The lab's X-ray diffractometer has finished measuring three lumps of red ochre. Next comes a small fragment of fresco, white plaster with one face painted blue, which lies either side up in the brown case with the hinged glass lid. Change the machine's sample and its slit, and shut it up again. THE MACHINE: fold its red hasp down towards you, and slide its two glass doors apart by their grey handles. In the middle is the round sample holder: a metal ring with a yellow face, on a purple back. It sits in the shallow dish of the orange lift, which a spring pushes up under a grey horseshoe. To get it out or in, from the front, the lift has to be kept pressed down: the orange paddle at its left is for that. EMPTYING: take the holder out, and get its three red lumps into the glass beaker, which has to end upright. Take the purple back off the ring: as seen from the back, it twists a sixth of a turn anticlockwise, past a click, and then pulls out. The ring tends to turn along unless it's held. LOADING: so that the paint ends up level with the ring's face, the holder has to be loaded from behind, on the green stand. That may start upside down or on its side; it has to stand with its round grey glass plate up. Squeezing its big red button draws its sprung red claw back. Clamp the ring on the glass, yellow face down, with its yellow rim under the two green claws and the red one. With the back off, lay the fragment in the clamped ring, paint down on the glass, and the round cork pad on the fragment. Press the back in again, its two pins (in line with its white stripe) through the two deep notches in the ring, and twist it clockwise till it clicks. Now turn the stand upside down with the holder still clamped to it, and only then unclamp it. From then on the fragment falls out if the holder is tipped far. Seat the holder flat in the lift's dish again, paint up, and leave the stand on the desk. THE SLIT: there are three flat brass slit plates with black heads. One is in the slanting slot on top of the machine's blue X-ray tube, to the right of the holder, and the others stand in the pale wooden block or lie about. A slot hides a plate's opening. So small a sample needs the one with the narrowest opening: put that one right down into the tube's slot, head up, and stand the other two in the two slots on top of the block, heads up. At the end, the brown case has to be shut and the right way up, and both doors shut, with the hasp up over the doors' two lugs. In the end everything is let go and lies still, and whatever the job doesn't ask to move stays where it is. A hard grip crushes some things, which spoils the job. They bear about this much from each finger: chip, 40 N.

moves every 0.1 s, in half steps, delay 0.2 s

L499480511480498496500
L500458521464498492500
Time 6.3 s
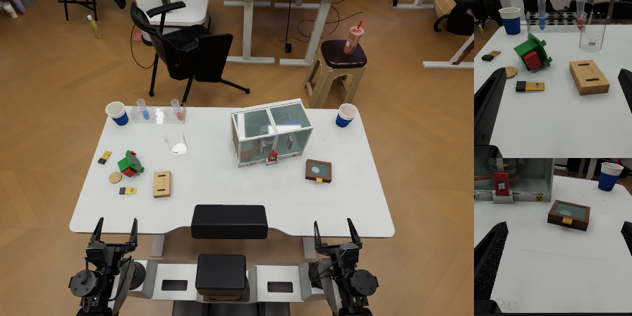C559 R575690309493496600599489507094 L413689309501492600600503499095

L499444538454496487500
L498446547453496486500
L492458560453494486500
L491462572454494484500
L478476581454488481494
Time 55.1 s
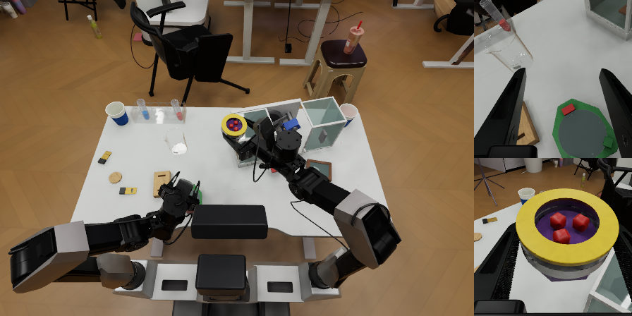C559 R495644363425502566566501575072 L463676339520526595591530473064

R399590554484500509490 L406524602521458463513
R408604549484502506490 L433534564510472484507
R411610544485502508490 L466528522499488498500
R421618537485504508490 L487508501
R428626534484504506490 L489502499
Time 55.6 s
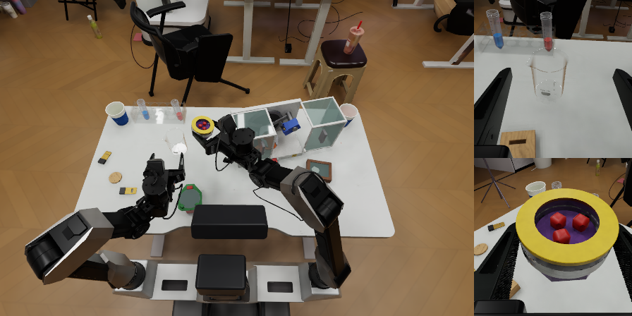C559 R470664377425504565565517574072 L446675358496508600600500504086

R455582518490502504490 L489504499
R481532506 L492506499
R497484500 L493504498
R502472499502500506490 L496504498
R500484497 L497502500
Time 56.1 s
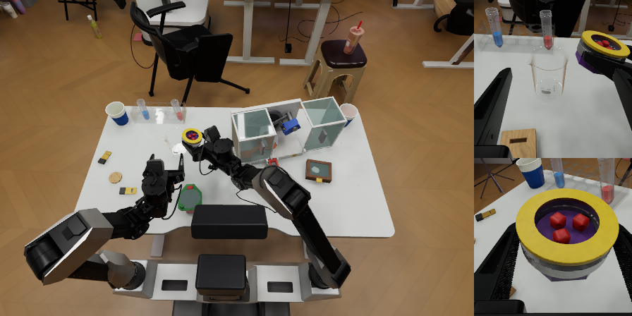C559 R459686382426509567566525570072 L446675358497508600600500503086

R500492500
R500496500
R499496498
hold
hold
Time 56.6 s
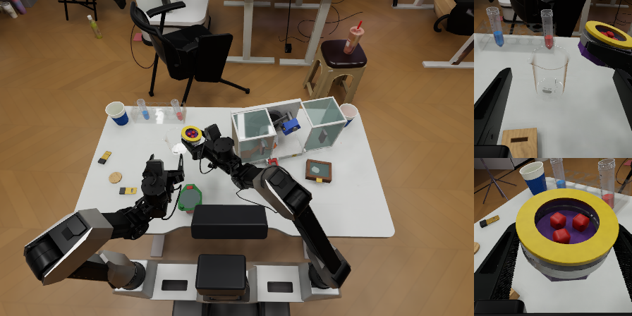C559 R460683382426507567566526571072 L445675357497509600600500503086

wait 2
R473496515489500515490
R448494532478500530490
R432498541472500538490
R429510544466500540490
R430510538465498544490
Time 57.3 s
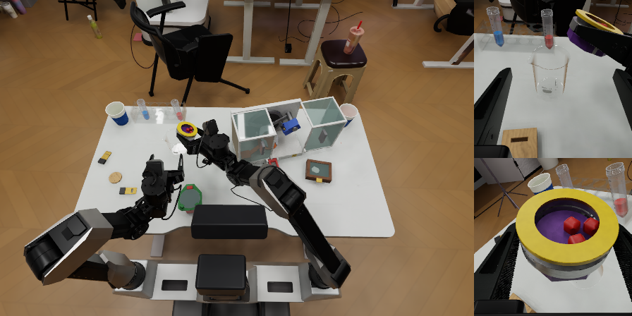C559 R454681386426503567561543566072 L445675357497509600600500504086

R433510532463496549490
R451510519457494551490
R468510509451494551490
R486506505446496550490
R496498501444496552490
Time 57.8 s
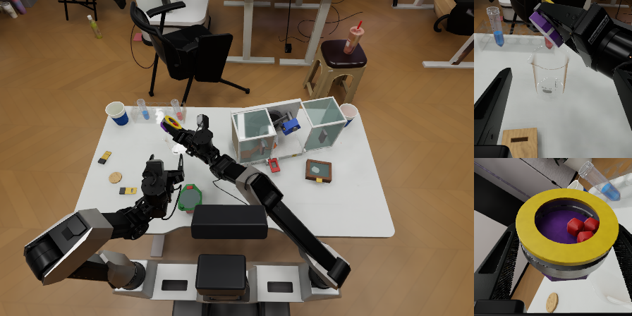C559 R440683394425496566532585542072 L445675357496509600600500504086

R499498498443496550490
R500500500443496550490
R499504498442496549490
R499504498442496549490
R499506498442496549490
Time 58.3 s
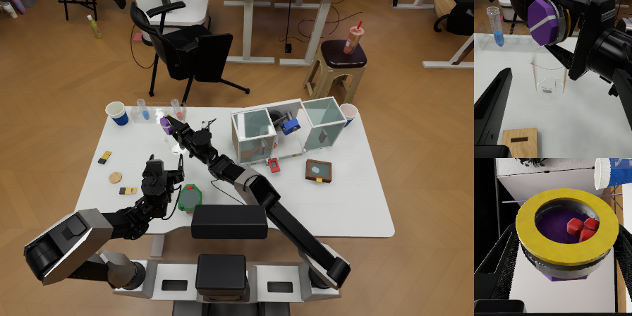C559 R439683394425495566485598491072 L445675357496509600600500504086

R500504500443496550490
R500506500443496550490
R498506501442496549490
R498506501466498528490
R500506500492500507490
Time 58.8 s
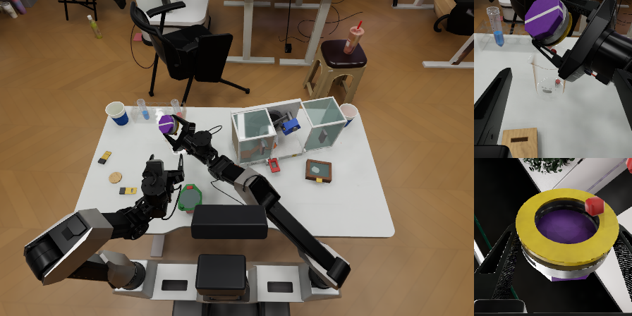C559 R438683394424495565447563443072 L445675357496509600600500504086

R500504500
R500506500
R500504500
R500504500
hold
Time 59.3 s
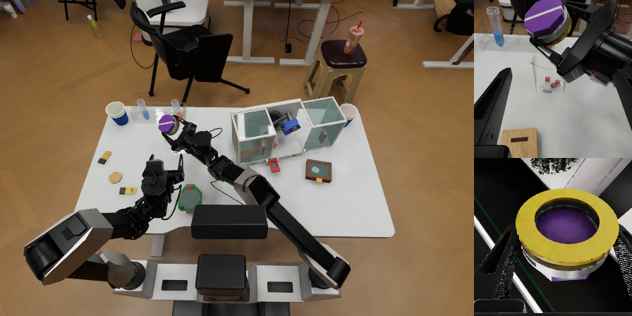C559 R438683394424495565442552437072 L445675357496509600600500504086

hold
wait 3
R508466469507488475490 L493446501517498485500
R514432440516476451490 L486394502533496468500
R534402417513456457490 L472364493543492455500
R550388411509442471490 L467364484544492453500
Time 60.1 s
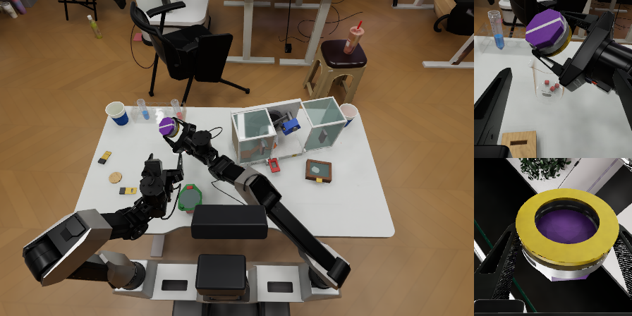C559 R438684391421504561454562436072 L445671358496504600600495504086

R548444412514436477490 L455374467541490450500
R543492425521440482490 L446380457538490446500
R518538423532444491490 L435404438527490439500
R498566422540448500490 L427426423520488432500
R487584421549454507490 L462502432491496465500
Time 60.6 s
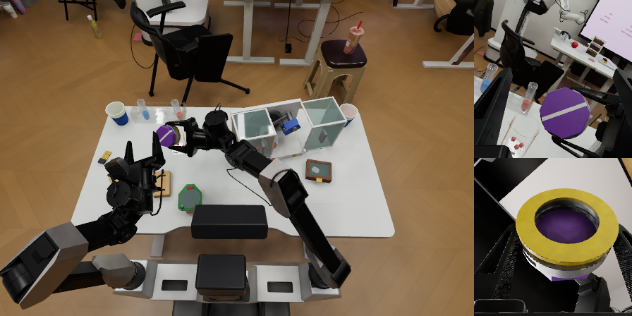C559 R446665367402515516503581442072 L434642351481476595587451505086

R480594416553460512490 L499570450467508499500
R485566447529478506490 L532608472457520535500
R494536478506492500490 L549614486457526554500
L557614492459532560500
R503494503 L559614494462536560500
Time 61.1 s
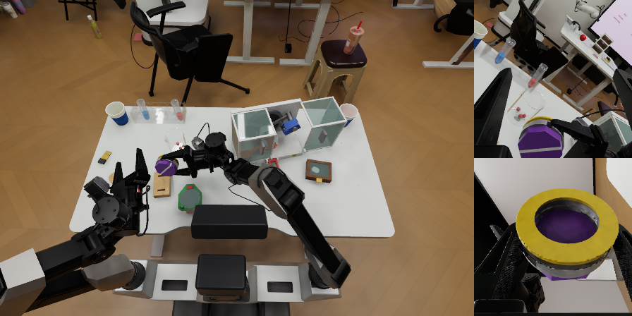C559 R442683350401510489512597477072 L429650339480494598582444514086

R504500505 L555614489465538560500
R503502503 L551614485466540559500
R503502503 L530570489479524534500
R503502503 L509526495492508512500
hold
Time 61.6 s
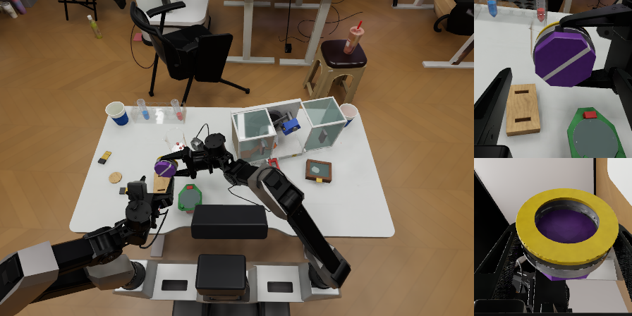C559 R442682350401509489511597478072 L442677337507521598600492495086

hold
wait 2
L503504519503502497500
L506510537506502495500
L500516543
L498520537
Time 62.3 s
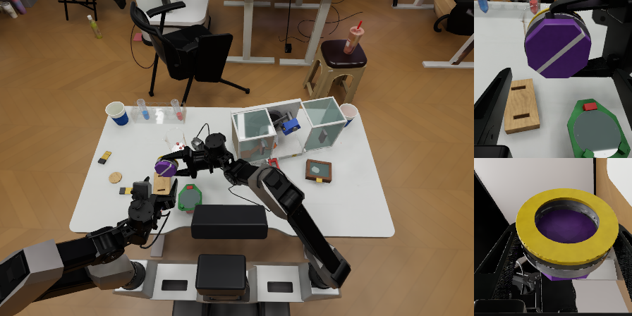C559 R442682350401509489511597478072 L444678339510521597599494491086

L499512535
L501512534
L499508520
L499504508
L500500503500500500460
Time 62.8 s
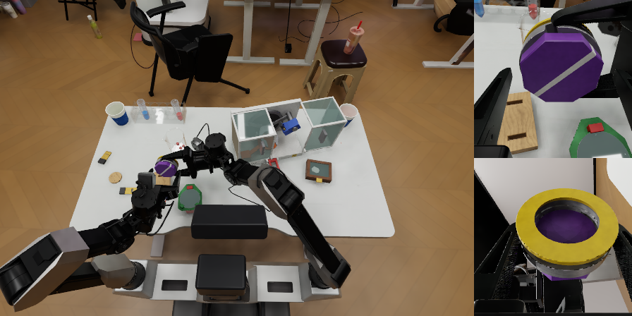C559 R442682350401509489511597478072 L445682347510520597599493491086

L498500501500500500460
L498500501500500500472
L501500502500500500482
L501498502500500500482
L500498500500500500482
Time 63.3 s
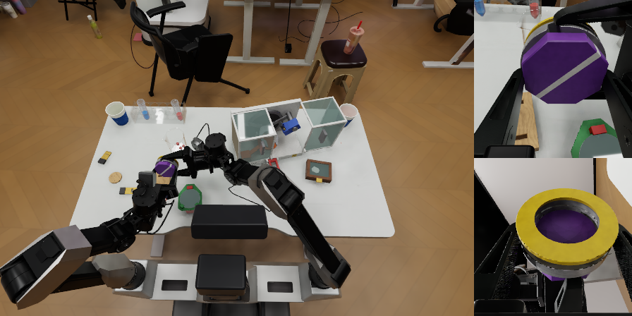C559 R442683350401509489511597478072 L444682347509521597599494492064

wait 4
R500500500500500500520
R500500500500500500520
R500500500500500500515
R500504500 L501496502
R500506500
R500506500
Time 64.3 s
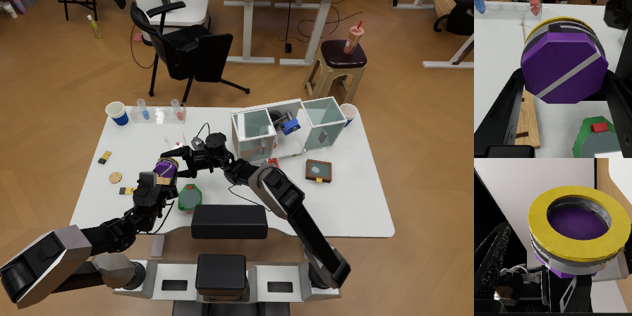C559 R443682350401508489511597478090 L444683347509522597600494492064

hold
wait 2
R530498503
R559494507
R578492514
R581490517
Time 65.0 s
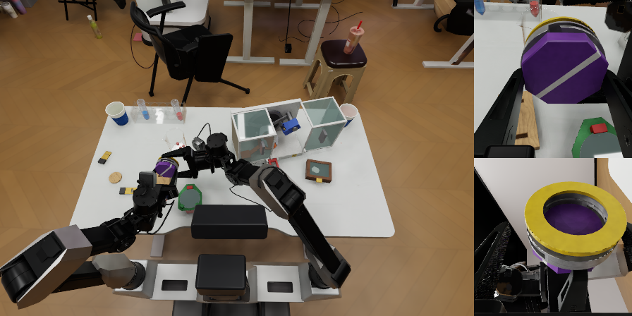C559 R445682350401508488511597478090 L444683347509521597599494492064

R550496509
R521500506
hold
hold
hold
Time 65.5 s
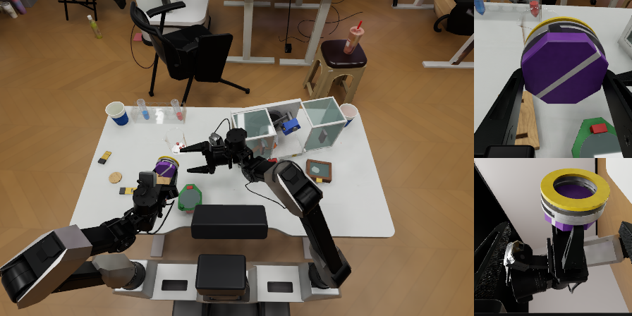C559 R458679353401508490510597478090 L444683347509521597599494492064

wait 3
R529468466493502495500
R560438434488504492500
R582416412489504494500
R588420407493504495500
R593454403492502491500 L537502524483516520490
R597476401491500489500 L573504547466532540490
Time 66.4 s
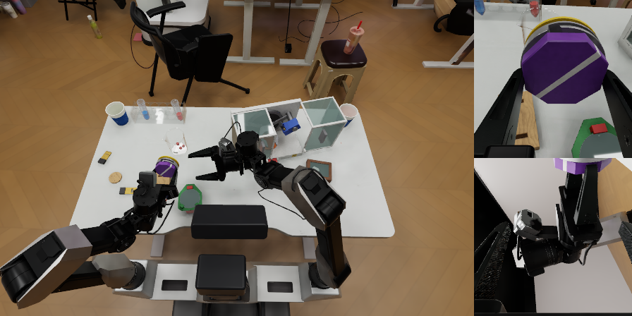C559 R469670341401512490514595472090 L444682347509521597599494492064

R599492400496496490500 L579500545459540544490
R599500400501494492500 L565500528456542541490
R599512400505490493500 L543502500451542538490
R598524403509488492500 L531504484448540535490
R590540408524484497500 L517504461445538532490
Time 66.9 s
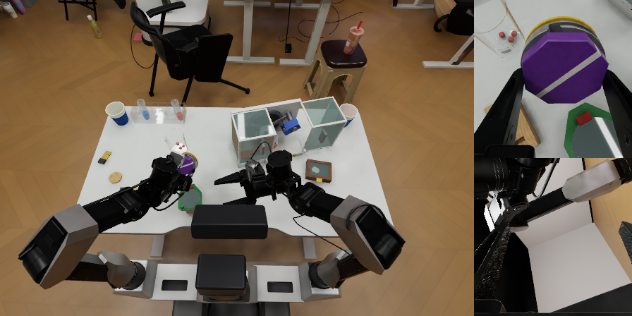C559 R491666316403519486523593470090 L460686352526557578589518458064

R582548412538476504500 L508506448443536529490
R550552451553474509500 L497512436439530530490
R516550491561478515500 L492516433434524531490
R482548531567482519500 L490534443435516541490
R466550549568484517500 L489550457439510551490
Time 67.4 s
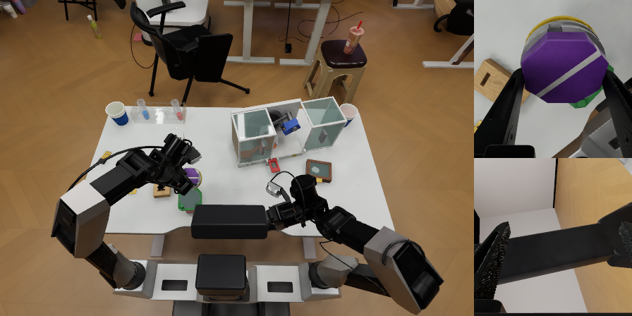C559 R509676298406523475521597511090 L462688339524592531566508425064

R450556568570486513500 L494538478462506536490
R441562576570488513500 L501518492486502515490
R432570583571490515500 L497496497
R429576583573492513500 L495494494
R428588579570492510500 L495498494
